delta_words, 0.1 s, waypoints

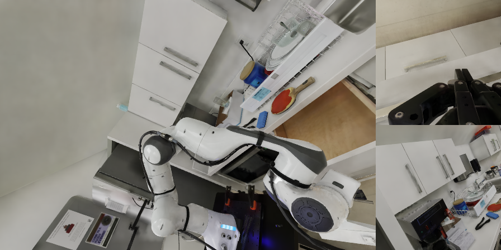R -119 652 424, 7 85 52, -79 -27 55, 4. Camera 540, -29 14 95, 44 90 0

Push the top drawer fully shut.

R right 9 down 15 near 2 tipright 1 close 1
